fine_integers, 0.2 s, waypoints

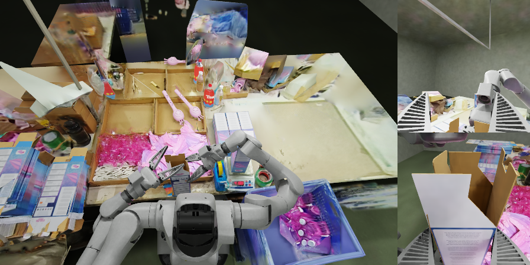R 268 51 278, -24 78 -58, 96 29 0, 104. L 265 99 447, 65 -74 20, -76 -65 3, 111. Camera -173 9 1280, 56 -2 -82, 0 -100 3
26801,5148,27784,-13555,-18356,-6997,10443,26525,9934,44671,15200,-6589,18284,11051

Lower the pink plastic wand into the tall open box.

26810,5146,27778,-13557,-18357,-7004,9767,26500,9919,45285,15213,-6574,18246,11237
